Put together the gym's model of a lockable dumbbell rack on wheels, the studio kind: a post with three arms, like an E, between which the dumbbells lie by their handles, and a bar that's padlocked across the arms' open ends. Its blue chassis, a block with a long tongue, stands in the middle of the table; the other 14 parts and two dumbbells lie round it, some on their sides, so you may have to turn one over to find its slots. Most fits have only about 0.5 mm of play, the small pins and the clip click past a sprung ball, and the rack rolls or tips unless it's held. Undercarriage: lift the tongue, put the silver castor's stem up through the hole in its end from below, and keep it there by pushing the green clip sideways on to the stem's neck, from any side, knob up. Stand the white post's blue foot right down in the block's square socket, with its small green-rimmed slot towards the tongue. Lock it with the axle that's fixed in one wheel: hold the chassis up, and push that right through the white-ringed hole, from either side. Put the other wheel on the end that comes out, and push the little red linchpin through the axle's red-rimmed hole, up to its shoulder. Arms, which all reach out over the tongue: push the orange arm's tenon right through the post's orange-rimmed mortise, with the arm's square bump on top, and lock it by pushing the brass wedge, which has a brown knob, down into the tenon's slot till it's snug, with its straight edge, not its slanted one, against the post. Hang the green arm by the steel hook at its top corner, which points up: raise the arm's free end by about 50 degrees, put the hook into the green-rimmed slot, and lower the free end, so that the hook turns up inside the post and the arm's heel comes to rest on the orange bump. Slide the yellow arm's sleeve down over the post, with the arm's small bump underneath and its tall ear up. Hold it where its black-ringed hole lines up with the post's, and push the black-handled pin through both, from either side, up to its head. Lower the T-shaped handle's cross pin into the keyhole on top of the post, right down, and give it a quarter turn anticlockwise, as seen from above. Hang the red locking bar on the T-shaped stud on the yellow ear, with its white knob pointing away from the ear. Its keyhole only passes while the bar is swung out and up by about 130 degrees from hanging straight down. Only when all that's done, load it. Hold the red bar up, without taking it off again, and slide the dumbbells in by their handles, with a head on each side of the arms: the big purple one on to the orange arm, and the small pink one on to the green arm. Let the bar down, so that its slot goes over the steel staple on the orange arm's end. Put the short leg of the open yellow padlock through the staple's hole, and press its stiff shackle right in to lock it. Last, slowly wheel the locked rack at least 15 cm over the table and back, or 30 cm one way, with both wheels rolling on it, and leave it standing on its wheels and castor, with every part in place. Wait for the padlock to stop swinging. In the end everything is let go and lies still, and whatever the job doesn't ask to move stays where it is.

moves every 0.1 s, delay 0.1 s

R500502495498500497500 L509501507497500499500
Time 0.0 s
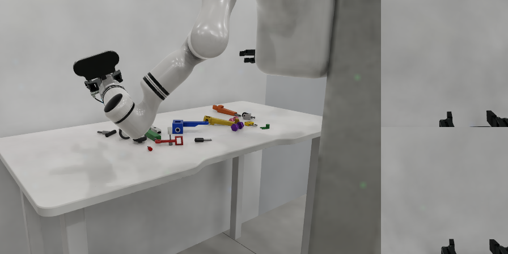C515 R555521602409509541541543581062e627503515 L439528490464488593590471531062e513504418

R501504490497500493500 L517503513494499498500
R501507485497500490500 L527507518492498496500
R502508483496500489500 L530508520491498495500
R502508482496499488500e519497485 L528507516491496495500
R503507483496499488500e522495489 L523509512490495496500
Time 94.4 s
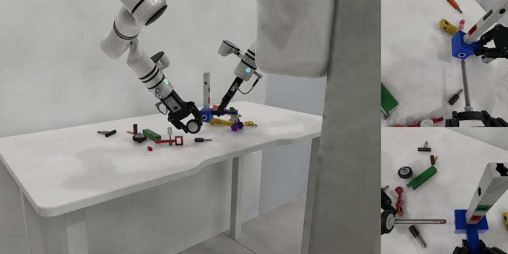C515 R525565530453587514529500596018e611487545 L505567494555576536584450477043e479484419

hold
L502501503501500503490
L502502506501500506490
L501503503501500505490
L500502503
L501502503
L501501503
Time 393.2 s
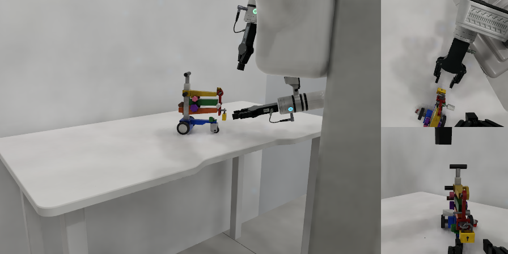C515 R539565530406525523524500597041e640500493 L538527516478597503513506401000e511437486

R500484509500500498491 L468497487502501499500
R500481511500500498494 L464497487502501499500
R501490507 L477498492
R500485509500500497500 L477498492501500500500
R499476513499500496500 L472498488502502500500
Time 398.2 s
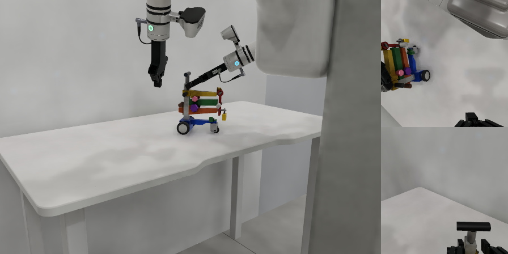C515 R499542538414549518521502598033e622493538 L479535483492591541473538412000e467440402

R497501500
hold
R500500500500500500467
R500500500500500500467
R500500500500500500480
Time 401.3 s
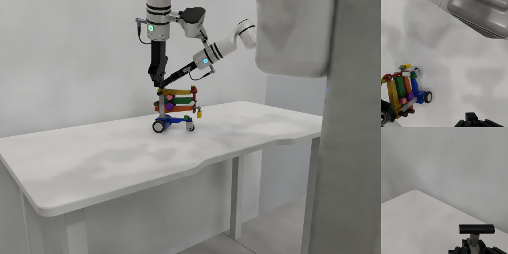C515 R476543543417553518522501598018e593480547 L479535483492591541473538412000e467440402

R483502503
R483502504
R484502504
R484502503
R484502503e479487495
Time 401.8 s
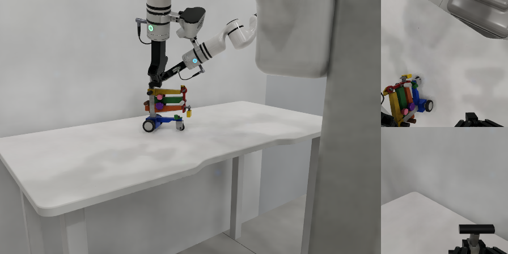C515 R467542545417553518521500598018e584477544 L479535483492591541473538412000e467440402

R483502504e478486494
R483502502
R484502503
R484502503
R491502502
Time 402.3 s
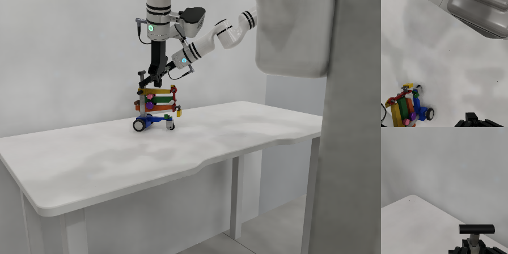C515 R457542547417553518521500598018e574473540 L479535483492591541473538412000e467440402

R492502501e488492493
R491502502e486491492
R491502499
R494502500
R495502500
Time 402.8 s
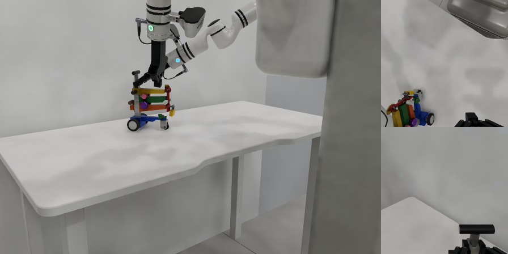C515 R453542548417553518521500598018e569470536 L479535483492591541473538412000e467440402

R494502501
R493502501
R496502500e492496493
R498502500e494495495
R497502498502498499490
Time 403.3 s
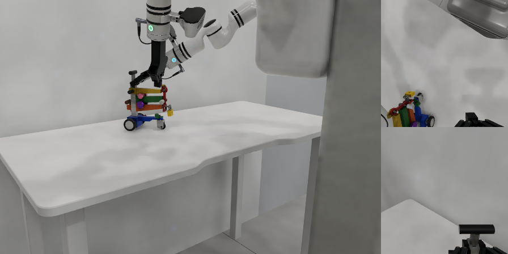C515 R451542549417553518522501597018e566470533 L479535483492591541473538412000e467440402

R498502498
R500502499
R501502499
R501502499
R501502499
R501502499
R501502499
R501502499
R501502499
R501502499
R501502499
R501502499
R501502499
R501502499
R501502499
R501502499
R501502499
R501502499
R501502499
R501502499
R501502499
R501502500
R504502499
R506502499
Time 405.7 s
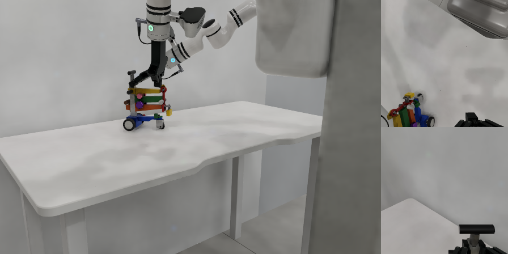C515 R450542549417553518521500598018e565469532 L479535483492591541473538412000e467440402

R511502498
R515502497
R517502496
R518502496
R518502496
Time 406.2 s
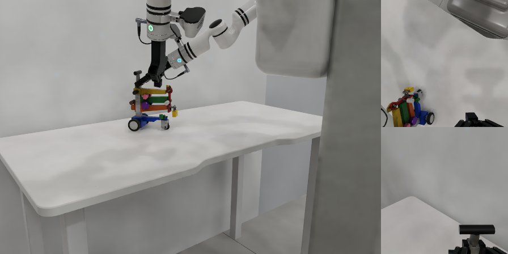C515 R457542547417553518521500598018e570467539 L479535483492591541473538412000e467440402

R518502496
R519502496
R519502497
R518502497e519507511
R518502497e520510510
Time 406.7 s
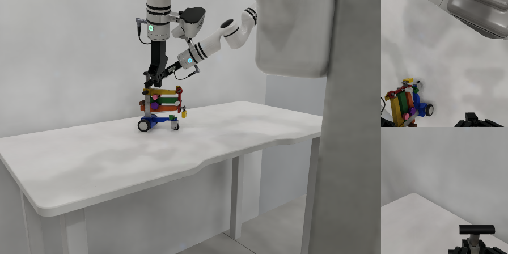C515 R465542545417553518520499598018e575467545 L479535483492591541473538412000e467440402

R519502498
R519502497
R519502497
R519502497
R519502497e520510506
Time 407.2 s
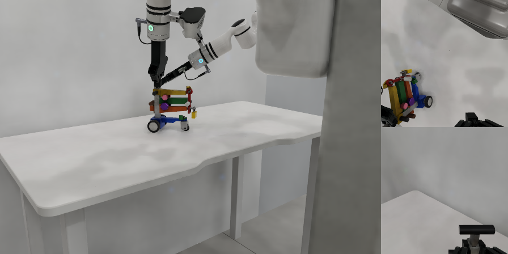C515 R473542543417553518521500598018e584470549 L479535483492591541473538412000e467440402

R518502497e522511505
R519502499
R519502498
R519502498
R518502498
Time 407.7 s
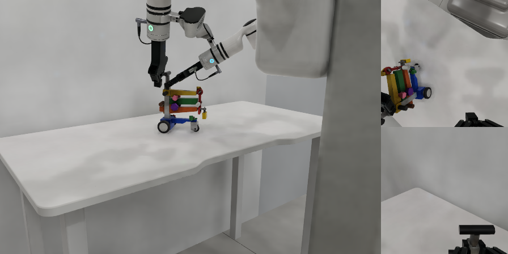C515 R483542541417553518521500598018e593474551 L479535483492591541473538412000e467440402

R518502498e521510501
R519502497e523511500
R519502499
R517502499
R512502499
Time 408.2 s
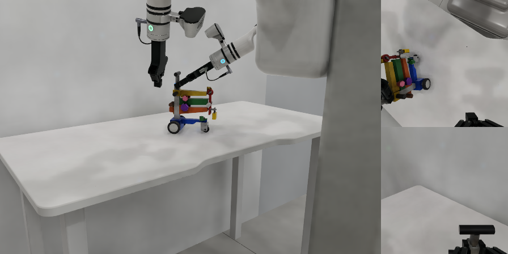C515 R491542539417553518521500598018e601477552 L479535483492591541473538412000e467440402

R510502499
R510502499e514508497
R509502499e516509496
R508502501
R507501501499501501490
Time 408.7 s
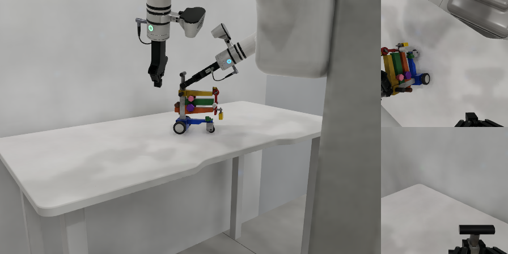C515 R495542538417553518521499598018e607479551 L479535483492591541473538412000e467440402

R508501500500500503490
R507501500501500503490
R505501501501501502490
R502501501e509507494
R501501502e506505496
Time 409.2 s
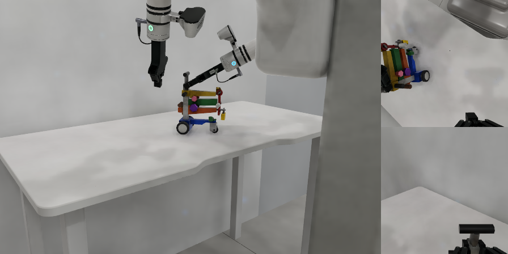C515 R498542538415549518521499598018e612482549 L479535483492591541473538412000e467440402

R501501502
R501501502
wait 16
R500500501500500500514 L503502505503498499536
R500500501500500500514 L506505511506496498536
R500500500500500500512 L512509519509494495527
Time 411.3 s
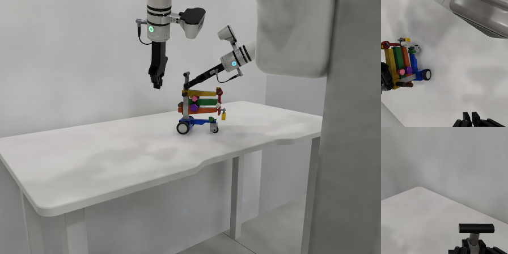C515 R498543538415550519521500598023e613484548 L480536484492590544475541412018e468443401

R498497497 L515512525512492494508
R500496496 L517513527514492493500
R502495496 L518513527514492492500
R507494497 L517513527513491491500
R512492498e516501498 L517513528513492491500
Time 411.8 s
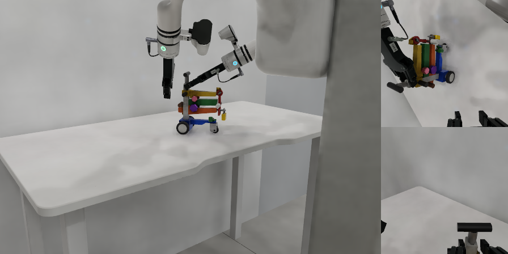C515 R499542538415550519521500598030e615483549 L486541497494579561492561421035e473464397

R517489496e522501498 L514510522511494493500e529540492
R520487497 L511508515508495495500e524529494
R527488498502496500500 L505504508504497497500
R533491499505492499500 L503501502
R523495501504495498500
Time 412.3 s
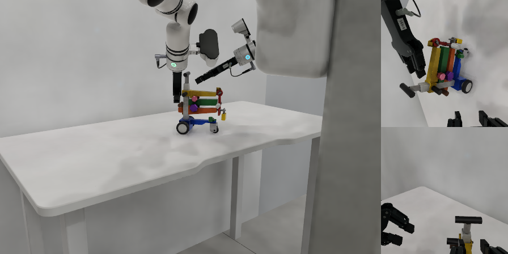C515 R512537536415550515516496599030e627480549 L491545506495570571504572430035e483478395

R523495501505494498500
R529493500507490499500e536481498
R530496502507491498500e537483495
R528501507507490498500
R529503509508487499500
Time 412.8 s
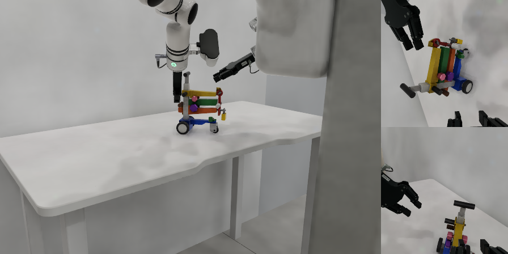C515 R523535537414551509502486599030e640472549 L491545506495570571504572430035e483478395

R523516520510487498500
R512525523509488498500
R504521520506492499500
R502520518506491500500
R501523520507489500500
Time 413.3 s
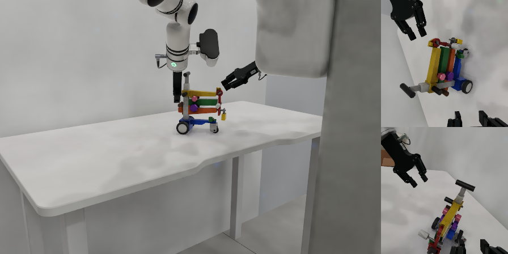C515 R531544546415553499481472594030e649474543 L491545506495570571504572430035e483478395

R502522520505492500500
R501518516504493501500
R499515514504493501500
R499513513503494501500
R498509510503494501500
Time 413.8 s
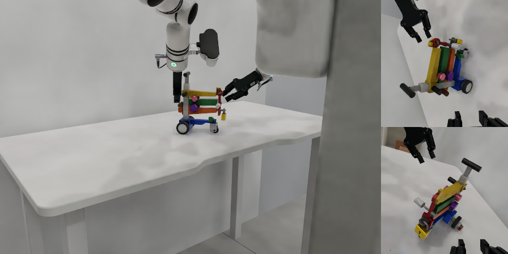C515 R533555555416553491467462586030e643483539 L491545505495570571504572430035e483478395

R498508508502496500500
R497503504
R498502503501498501500
R498503504502497501500
R498504505
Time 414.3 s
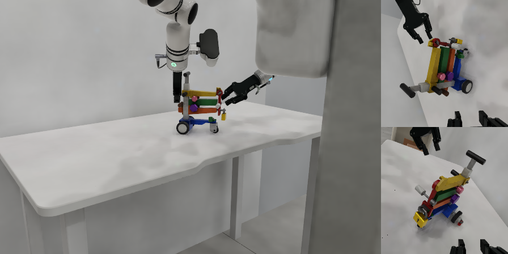C515 R533559558416554488462458582030e637486540 L491545505495570571504572430035e483478395

R498503505501498501500
R499503505501497501500
R498503505501497501500
R497500502
R497499500
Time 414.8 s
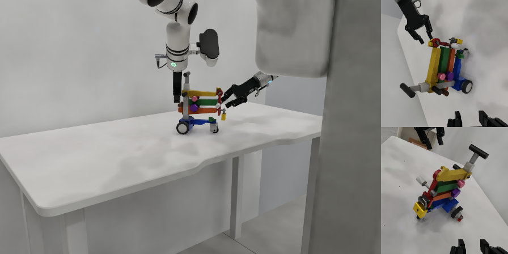C515 R533561561417553486459456580030e633487541 L491545505495570571504572430035e483478395

R498498499
R498498499
R498498500
R499498500
hold
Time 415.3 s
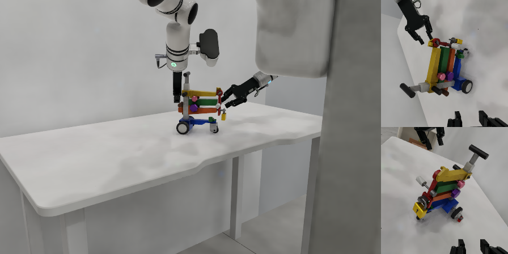C515 R533561561416553486459456580030e633487541 L491545505495570571504572430035e483478395

hold
hold
hold
hold
hold
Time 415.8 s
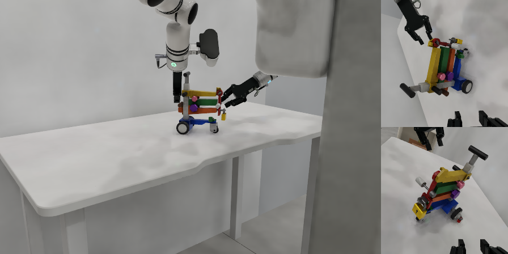C515 R532561560416553486459456580030e633487541 L491545505495570571504572430035e483478395

hold
hold
hold
hold
hold
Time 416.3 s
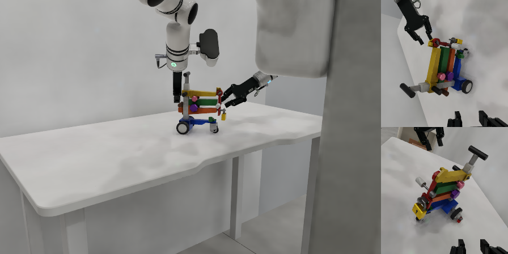C515 R532561560416553486459456580030e633487541 L491545505495570571504572430035e483478395

done
